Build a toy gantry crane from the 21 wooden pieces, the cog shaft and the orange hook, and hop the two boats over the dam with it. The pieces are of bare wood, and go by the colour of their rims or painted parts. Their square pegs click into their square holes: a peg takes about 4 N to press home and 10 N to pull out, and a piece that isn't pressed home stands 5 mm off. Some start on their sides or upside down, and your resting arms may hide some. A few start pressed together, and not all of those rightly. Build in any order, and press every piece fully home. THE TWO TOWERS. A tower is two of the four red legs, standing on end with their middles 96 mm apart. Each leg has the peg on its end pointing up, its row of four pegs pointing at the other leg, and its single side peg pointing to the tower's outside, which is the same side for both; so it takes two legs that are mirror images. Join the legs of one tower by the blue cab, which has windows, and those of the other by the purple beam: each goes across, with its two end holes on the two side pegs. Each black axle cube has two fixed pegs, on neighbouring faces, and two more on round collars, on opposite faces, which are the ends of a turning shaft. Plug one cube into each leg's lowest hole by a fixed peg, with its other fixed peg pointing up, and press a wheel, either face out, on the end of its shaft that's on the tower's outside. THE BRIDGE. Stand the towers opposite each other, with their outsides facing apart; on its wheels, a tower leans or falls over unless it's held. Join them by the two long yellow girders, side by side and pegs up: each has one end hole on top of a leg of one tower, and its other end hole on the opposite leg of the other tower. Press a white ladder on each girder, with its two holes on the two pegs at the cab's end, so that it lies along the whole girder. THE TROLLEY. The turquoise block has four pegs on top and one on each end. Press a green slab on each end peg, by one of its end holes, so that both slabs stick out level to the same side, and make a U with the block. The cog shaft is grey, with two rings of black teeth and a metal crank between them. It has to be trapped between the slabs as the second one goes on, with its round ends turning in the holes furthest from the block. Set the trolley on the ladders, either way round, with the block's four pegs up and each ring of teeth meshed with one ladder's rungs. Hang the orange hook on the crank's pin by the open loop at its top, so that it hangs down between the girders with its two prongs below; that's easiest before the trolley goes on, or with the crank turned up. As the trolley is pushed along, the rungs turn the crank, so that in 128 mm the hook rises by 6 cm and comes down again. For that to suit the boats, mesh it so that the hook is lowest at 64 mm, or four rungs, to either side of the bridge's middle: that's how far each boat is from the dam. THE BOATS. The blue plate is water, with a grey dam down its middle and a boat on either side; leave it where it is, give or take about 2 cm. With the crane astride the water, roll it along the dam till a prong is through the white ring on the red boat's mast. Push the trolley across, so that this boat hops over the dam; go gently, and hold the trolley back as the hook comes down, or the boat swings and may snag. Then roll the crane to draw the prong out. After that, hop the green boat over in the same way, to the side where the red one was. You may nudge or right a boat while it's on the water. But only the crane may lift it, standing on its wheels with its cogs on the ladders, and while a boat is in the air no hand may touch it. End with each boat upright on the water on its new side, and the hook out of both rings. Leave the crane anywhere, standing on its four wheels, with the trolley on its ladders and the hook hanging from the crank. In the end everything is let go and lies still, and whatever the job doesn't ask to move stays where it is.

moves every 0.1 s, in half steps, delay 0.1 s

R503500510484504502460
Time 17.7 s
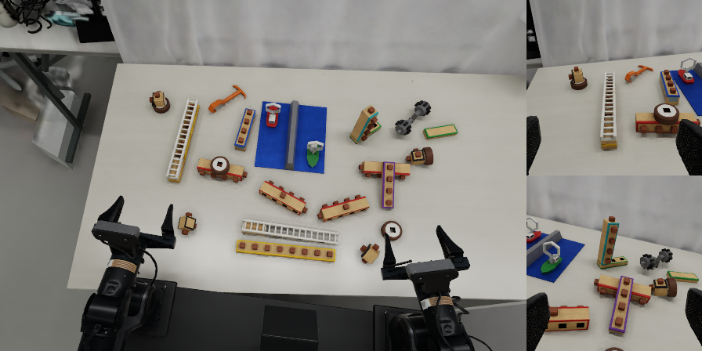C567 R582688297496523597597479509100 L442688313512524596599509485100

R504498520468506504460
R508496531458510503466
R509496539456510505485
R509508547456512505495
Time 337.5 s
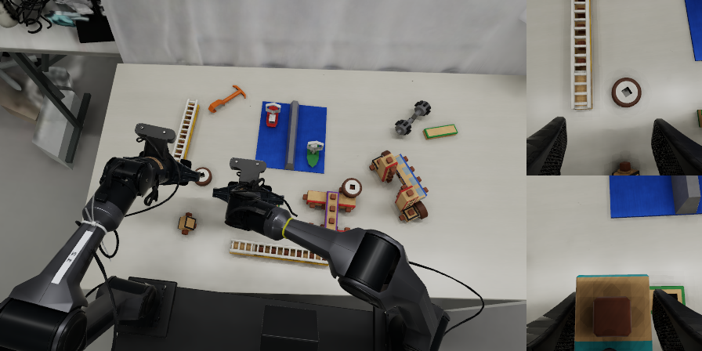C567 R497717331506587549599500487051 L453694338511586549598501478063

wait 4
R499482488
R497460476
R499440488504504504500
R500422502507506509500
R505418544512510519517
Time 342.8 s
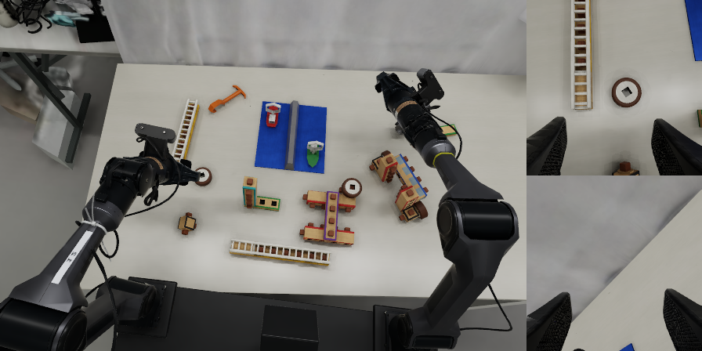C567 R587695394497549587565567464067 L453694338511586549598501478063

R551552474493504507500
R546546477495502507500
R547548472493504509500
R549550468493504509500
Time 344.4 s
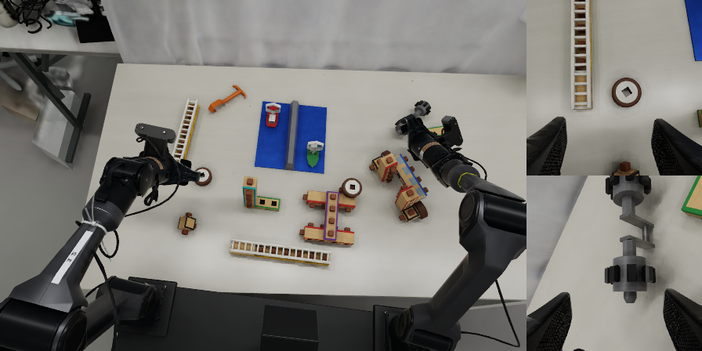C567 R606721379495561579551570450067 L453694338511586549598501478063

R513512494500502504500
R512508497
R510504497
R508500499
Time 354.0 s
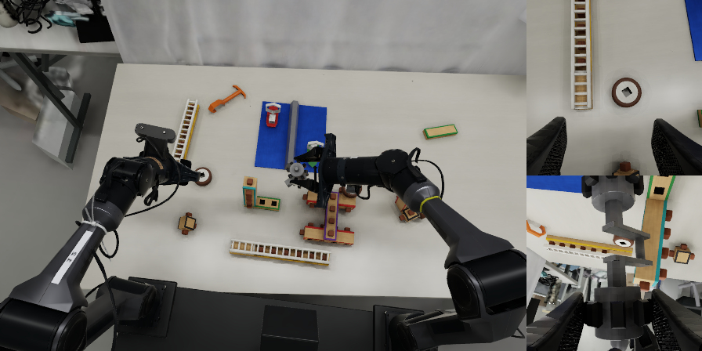C567 R520693333424561524483518403048 L453694338511586549598501478063

R455524479476496521490
R468514484482496516490
R476512487487498514490
R483514490489498511490
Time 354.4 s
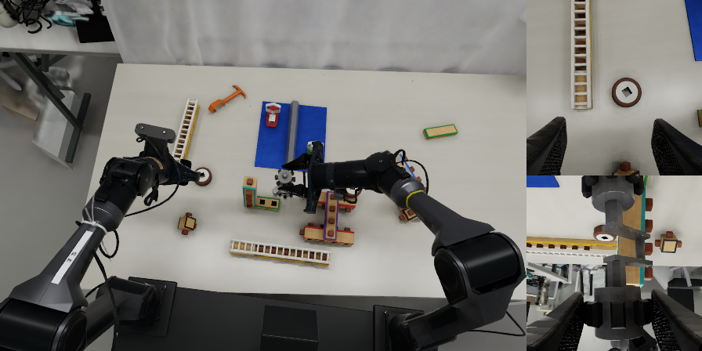C567 R514698331419557517485507401048 L453694338511586549598501478063

R485514492491500511490
R487514491491500511490
R487510491491500509490
R487508491491498509490
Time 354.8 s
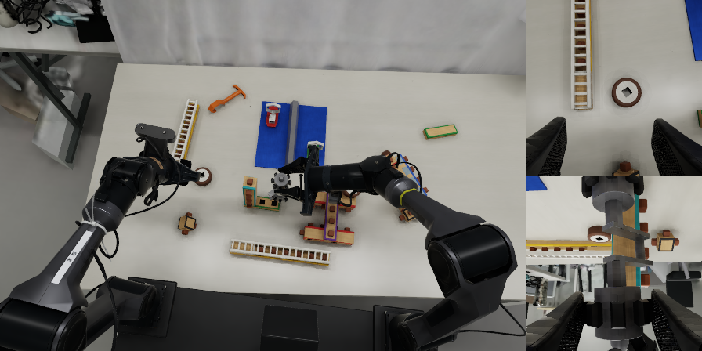C567 R513701330417554515484503401048 L453694338511586549598501478063

R489508491493498509490
R489508491493498509490
R491502491493500507490
R493498493495500507490
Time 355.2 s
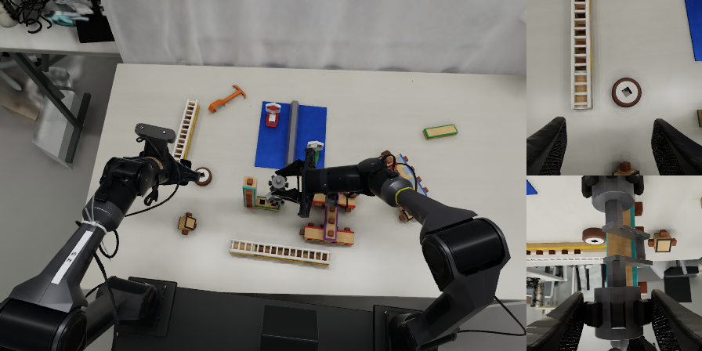C567 R511704330416553513485500401048 L453694338511586549598501478063

R495494493497500506490
R497494494496500504490
R497494494496500504490
R497494494496500504490
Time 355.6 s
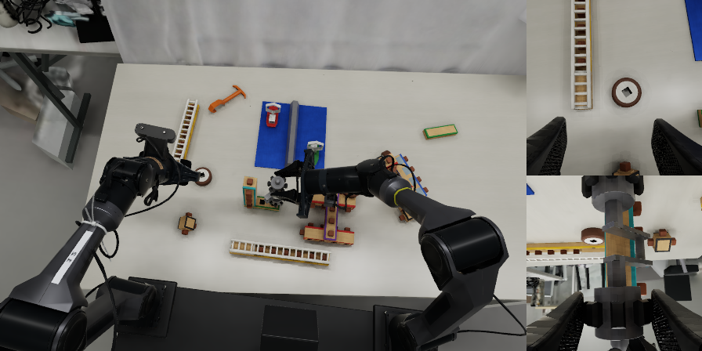C567 R511704330416552513485500401048 L453694338511586549598501478063

R497494494
R500494496
R500496500
hold
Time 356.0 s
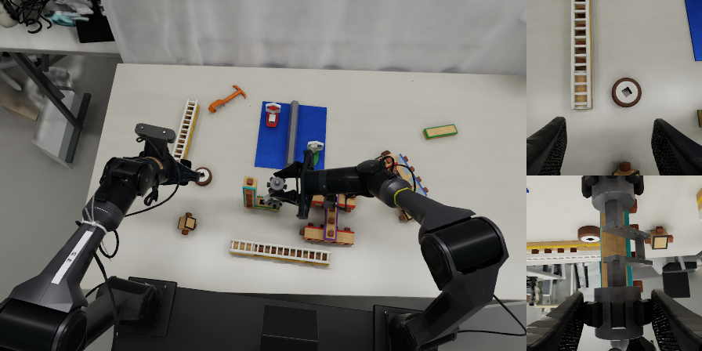C567 R511703329415551512485499401048 L453694338511586549598501478063

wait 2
R500496502
R500496504498500502490
R500498504
R500502504
R501506506
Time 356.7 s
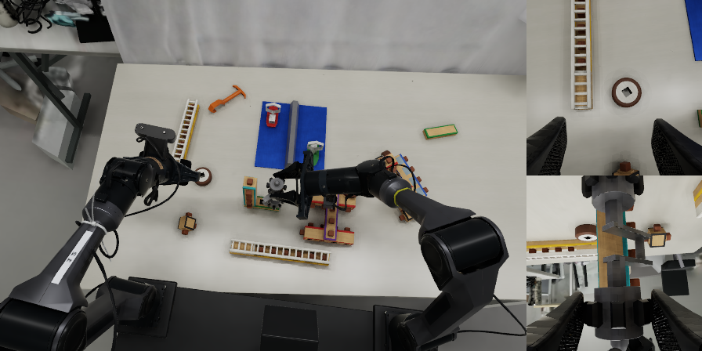C567 R510703328414551511486497401048 L453694338511586549598501478063

R501510506
R503508506
R503506506
R503506506
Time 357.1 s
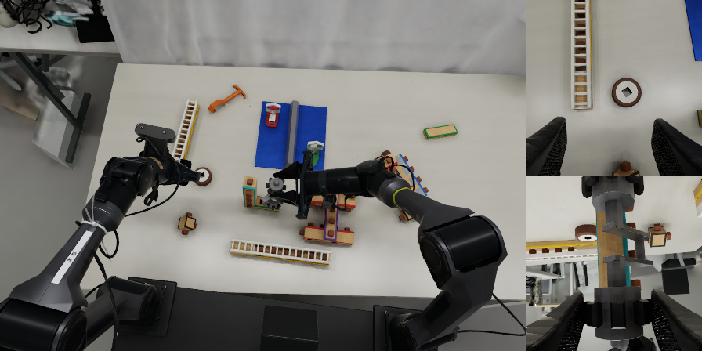C567 R510703329414550511485497401048 L453694338511586549598501478063

R503506506
R503506506
R502502504
R502500504
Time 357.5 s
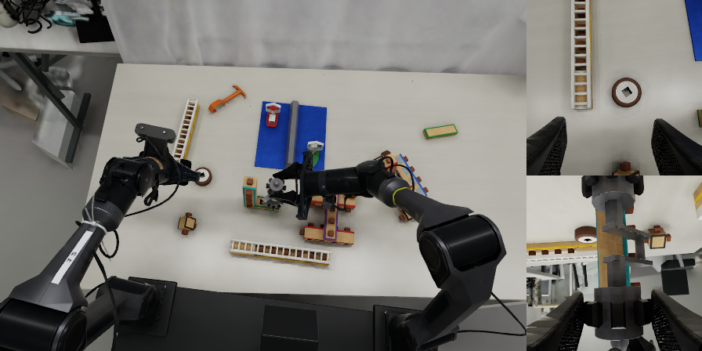C567 R510704329414551511486497401048 L453694338511586549598501478063

R500500504
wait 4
R500502502502500500490
R500504502
R500506502
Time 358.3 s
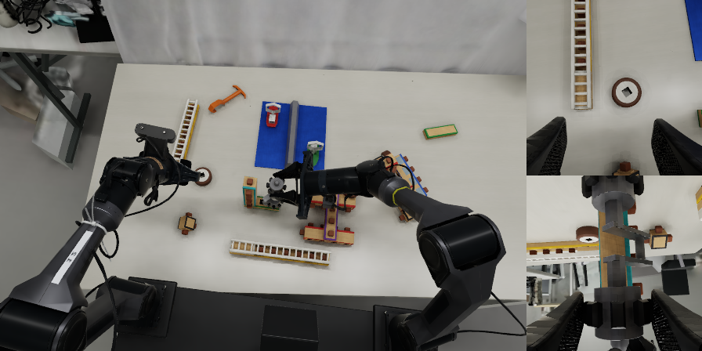C567 R510704329414550511486498401048 L453694338511586549598501478063

R502508502
R502508500
R502508500
R502510500
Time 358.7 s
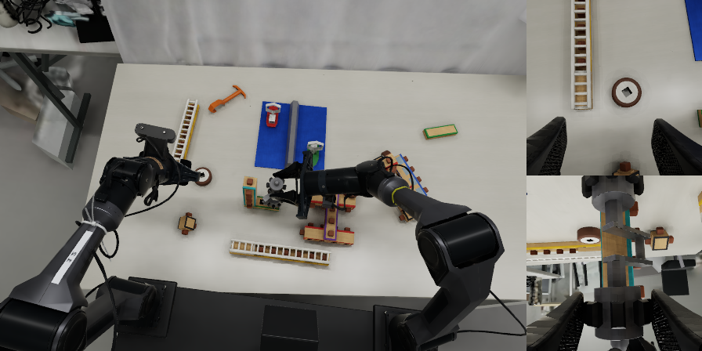C567 R510705329414550512486498401048 L453694338511586549598501478063

R502510498
R502514498
R502516498
R502514496
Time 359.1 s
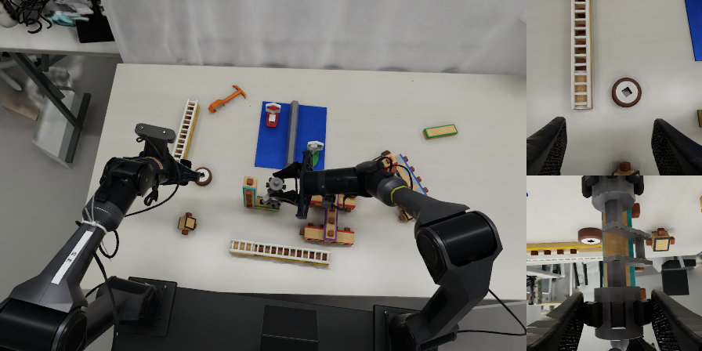C567 R510706330414550512486498401048 L453694338511586549598501478063

R502512496
R503510494
R503510494
R503510494
R503510494
R503510494
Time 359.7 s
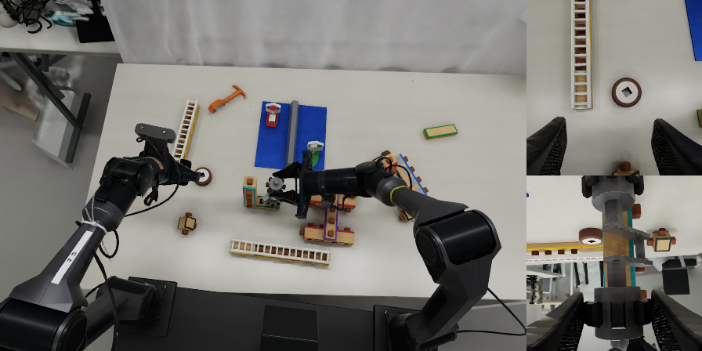C567 R510706330414549512485499401048 L453694338511586549598501478063

R501508494
R502506498
hold
hold
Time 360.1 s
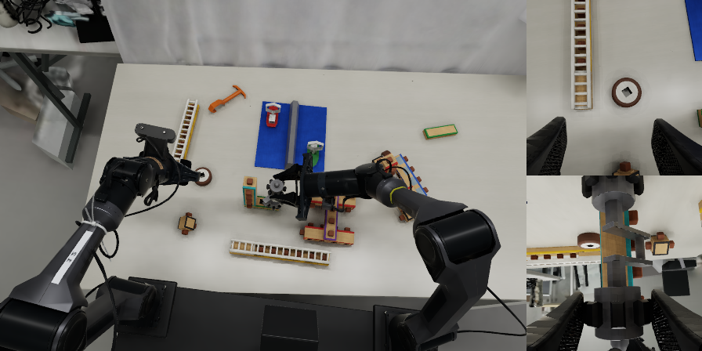C567 R511708329414550512485498401048 L453694338511586549598501478063

hold
R498498500502500500521
R498498500502500500521
R500498500502500500516
hold
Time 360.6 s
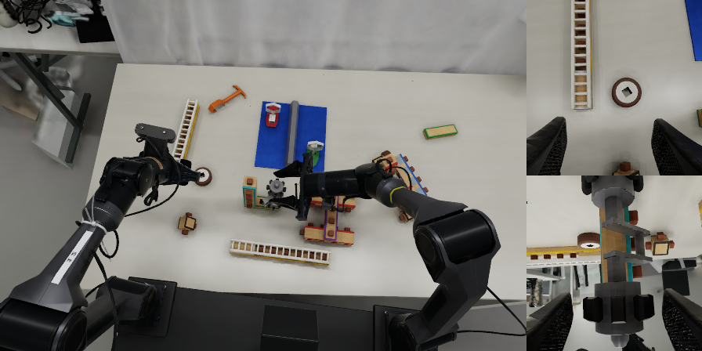C567 R511708329414550512485498401066 L453694338511586549598501478063

hold
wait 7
R520488498
R540476495
R548458501504500502500
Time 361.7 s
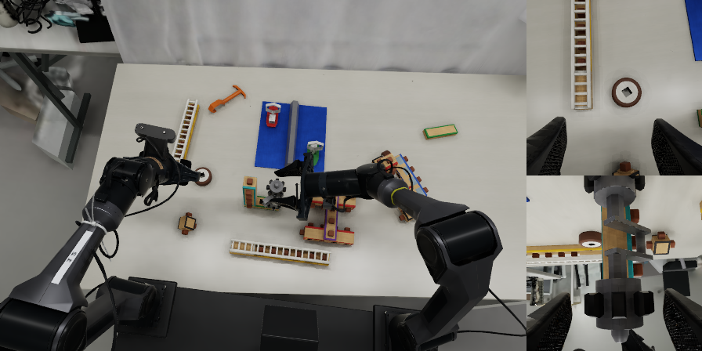C567 R512706330414550513485499401067 L453694338511586549598501478063

R547444505508498503500
R528416515521498506484
R511394527529498507484
R500374534537498508492
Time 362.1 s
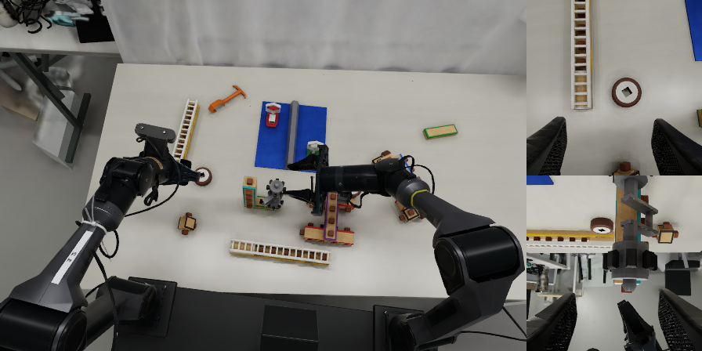C567 R518694332414547518485510402052 L453694338511586549598501478063

R498364536541498509500
R509400539538494496500
R521438542530490482500
R535496544518488468500
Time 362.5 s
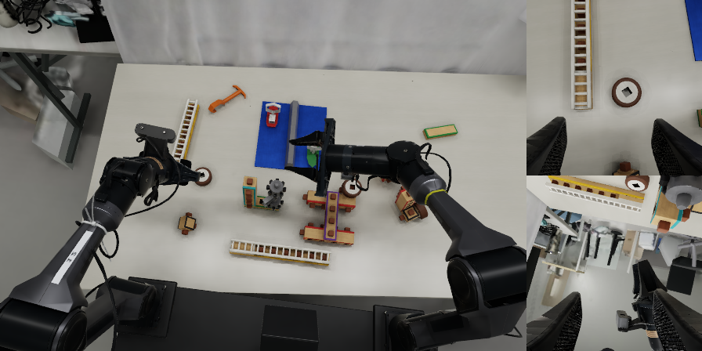C567 R518677338413541526486530406052 L453694338511586549598501478063

R545538543508490461500
R538550534500492468500
R544558535498496468500
R549556541498496466500
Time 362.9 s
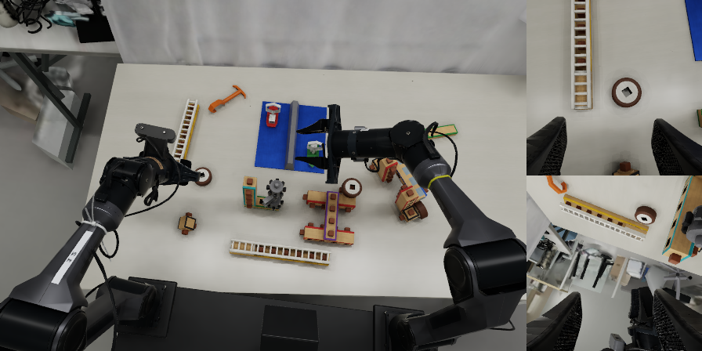C567 R524681345421556524499538407052 L453694338511586549598501478063

R549550539498498468500
R555550542500498466500
R561552543500498466500
R561548543500500468500
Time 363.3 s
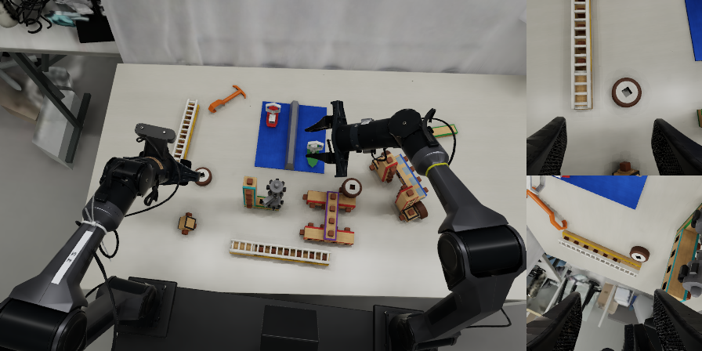C567 R531688350431568523506538408052 L453694338511586549598501478063

R565548543498502466500
R569546544500502464500
R569544544500502466500
R576542546500504466500
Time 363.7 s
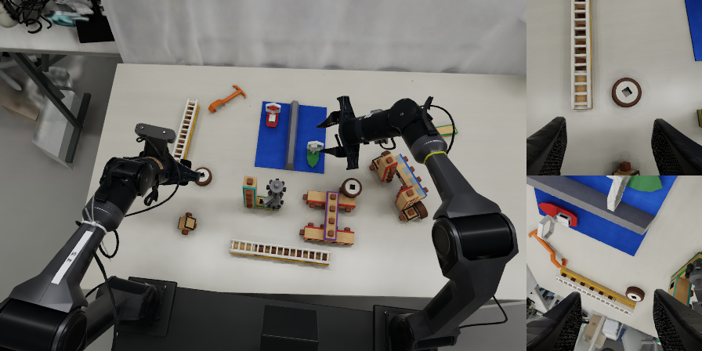C567 R542695358446581524514537408052 L453694338511586549598501478063

R580540545500504466500
R580538545500504466500
R582536545502506466500
R586532545502506466500
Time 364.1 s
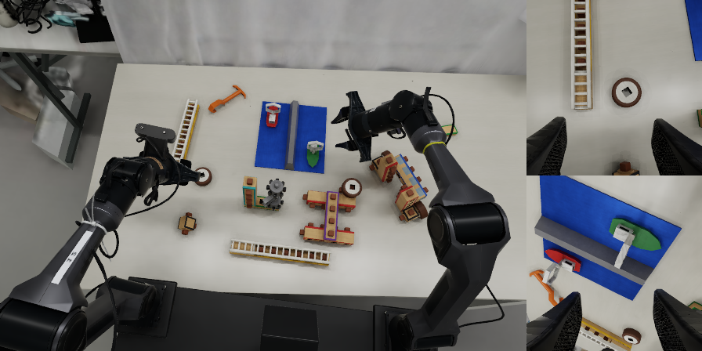C567 R552701363460588525519535408052 L453694338511586549598501478063

R586530545502508466500
R590526546502508466500
R592524546502508464500
R592522544502508466500
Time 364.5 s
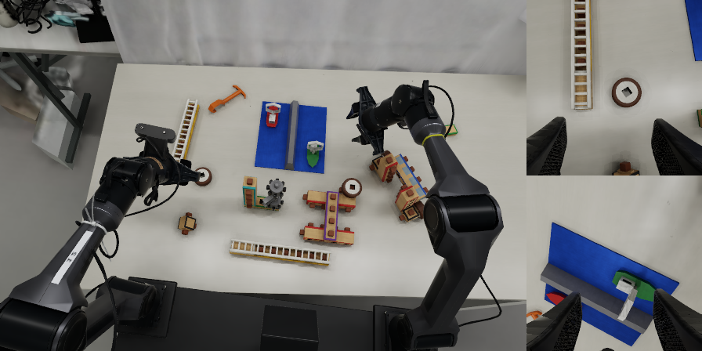C567 R565705371479594528524533408052 L453694338511586549598501478063

R593518542504510465500
R595516541504510465500
R595512541504510465500
R595508541506512463500
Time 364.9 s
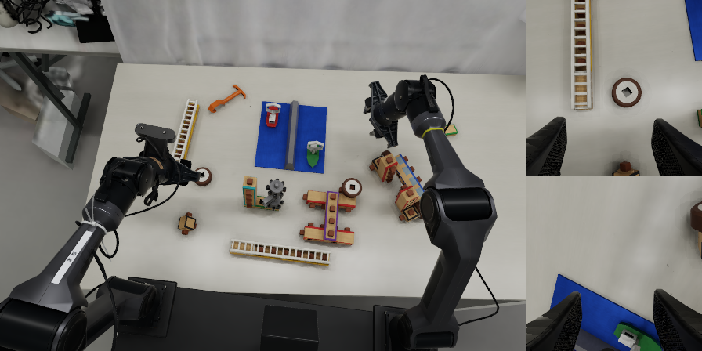C567 R579708378497595531526530408052 L453694338511586549598501478063

R597504539506512463500
R595502537506512465500
R597498535506512465500
R599494535506512465500
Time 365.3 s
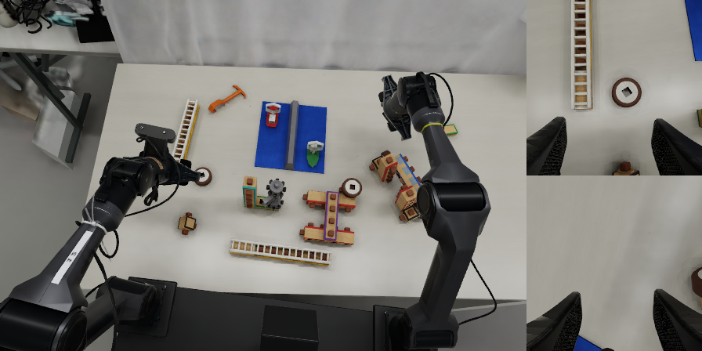C567 R590708383514593533527529408052 L453694338511586549598501478063

R594492532506512467500
R596488531508512465500
R598486529508514465500
R592484528508512467500
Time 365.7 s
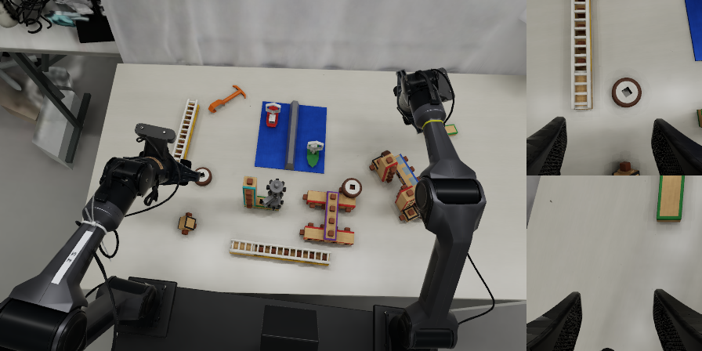C567 R604707388531588536528527408052 L453694338511586549598501478063

R594480526508514465500
R595476525510514463500
R587476522510512467500
R589474520510514465500
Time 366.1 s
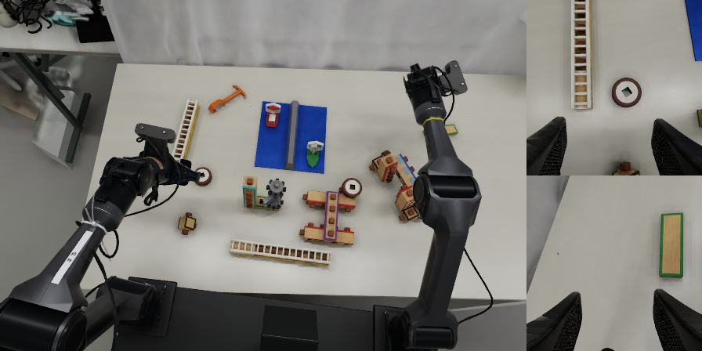C567 R616705392548579537528526408052 L453694338511586549598501478063

R593472520510514463500
R580474515508512467500
R562512499497510474500
R547546487488508481500
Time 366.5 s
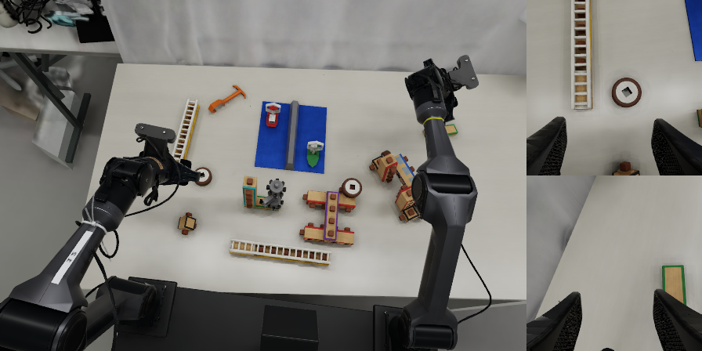C567 R628702395563568538528526407052 L453694338511586549598501478063

R536566482482506486500
R527580473477504491500
R520582467475504495500
R516576468477504497500
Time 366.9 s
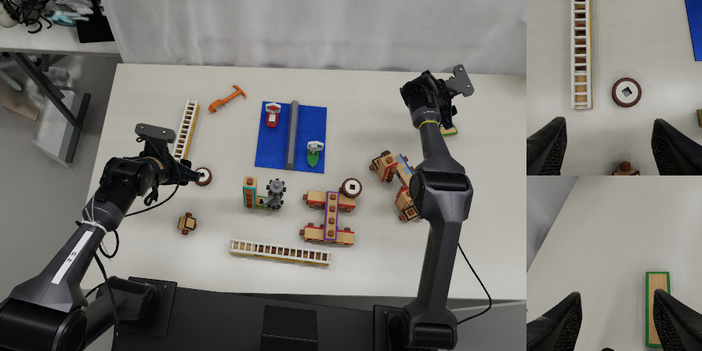C567 R631712393567568531528515405052 L453694338511586549598501478063

R515560474481502496500
R518550478485502496500
R520542482490502497500
R520536484492502497500
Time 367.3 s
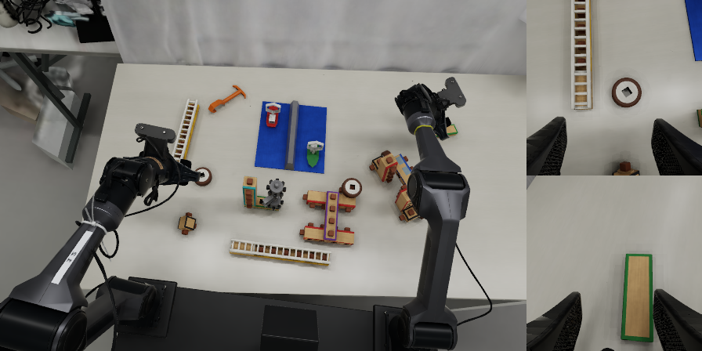C567 R632723388567571523527506404052 L453694338511586549598501478063

R521530488494502497500
R519524492494502497500
R517522494496502496500
R515518494496500496500
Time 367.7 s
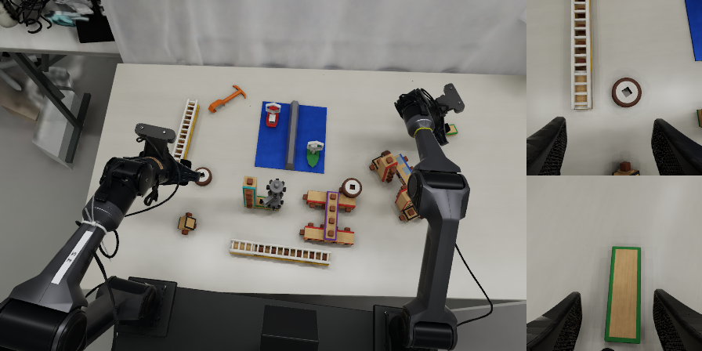C567 R633727386567572520526502404052 L453694338511586549598501478063

R516516496498500496500
R516518496496500496500
R516516496
R516510498
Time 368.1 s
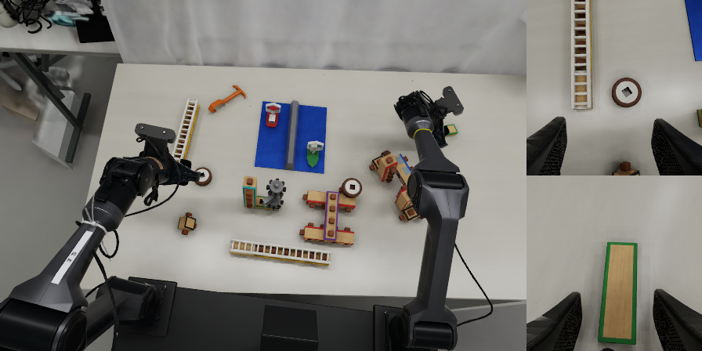C567 R633729385567572518526500403052 L453694338511586549598501478063

R514502500
R514500502
R512500503
R512500503
R510498503
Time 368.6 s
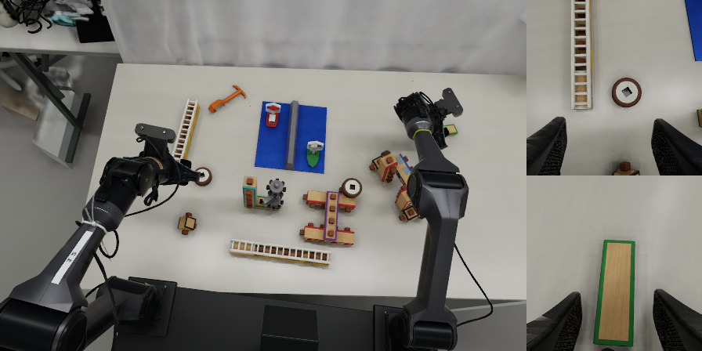C567 R634730385567572517526499403052 L453694338511586549598501478063

R508498503
R504498504
hold
hold
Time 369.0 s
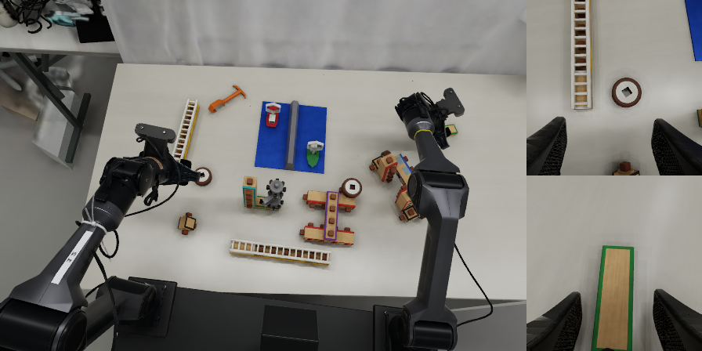C567 R635730385568571518526499403052 L453694338511586549598501478063

hold
hold
R512512503
R523520507
R529524507
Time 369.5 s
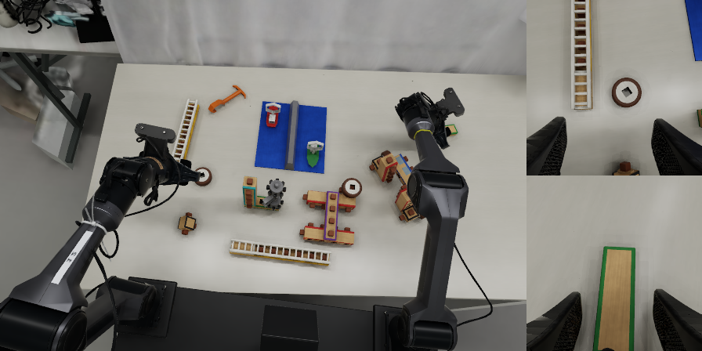C567 R636731386568571518526499404052 L453694338511586549598501478063

R523518503500500498500
R517514504
R513512507
R513510507
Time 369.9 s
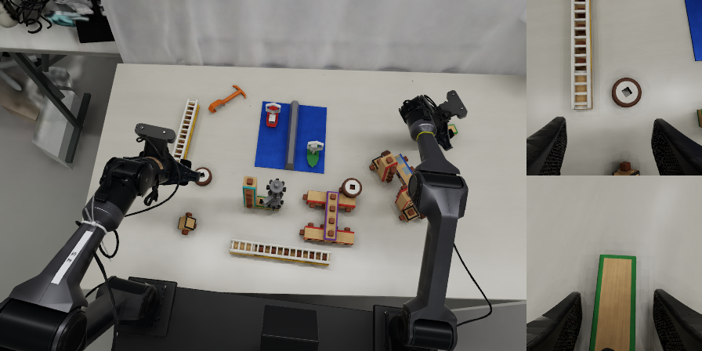C567 R640734386568571517526498403052 L453694338511586549598501478063

R515510504
R510508503
R510508503
R510510503
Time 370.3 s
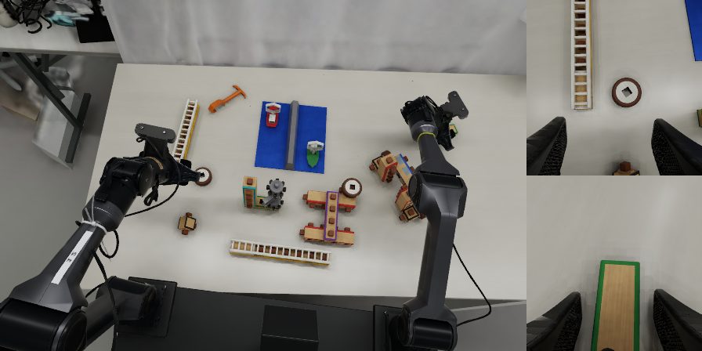C567 R642736387569571518526499404052 L453694338511586549598501478063

R508506503
R506506501
R504504502
hold
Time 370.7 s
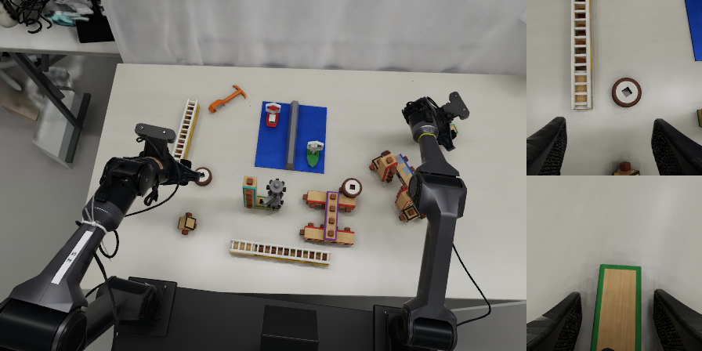C567 R643737387569570518526498404052 L453694338511586549598501478063

hold
R500500500502502502460
R500500500502502502460
R500500500502502500463
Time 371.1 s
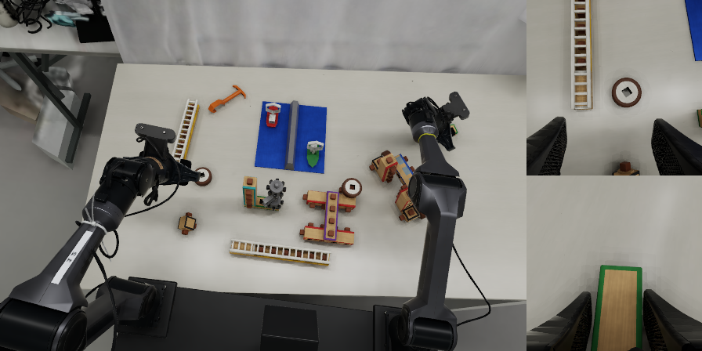C567 R643737387569570518526498404032 L453694338511586549598501478063

R498500500502502500468
R498500500502500500469
R498500500500500500469
hold
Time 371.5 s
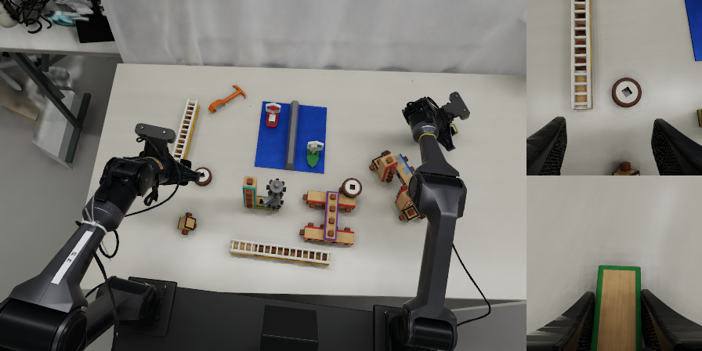C567 R643737387569570518526499403032 L453694338511586549598501478063

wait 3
R494484501498498502490 L517500476502500500500
R488466501498496502490 L533500452
R484454502496494502490 L541500437504500500500
R458452505491484507490 L538500429508498497500
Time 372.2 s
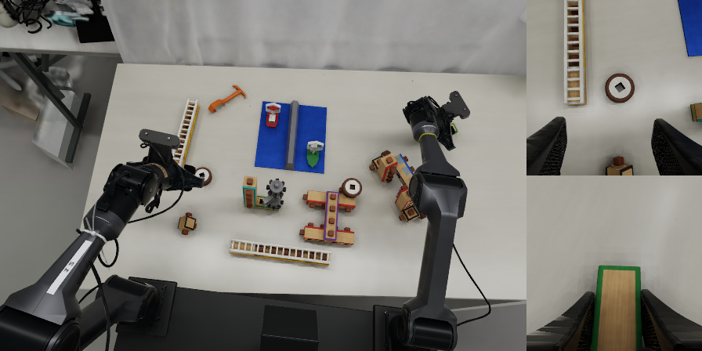C567 R643735388568571519528499404032 L457694332511585551597501477063

R436458505483476510490 L534500424511498495500
R434472506485476510490 L523500439509496495500
R424478505483472510490 L518496446513496490500
R420480501481468512490 L518494448517498488500
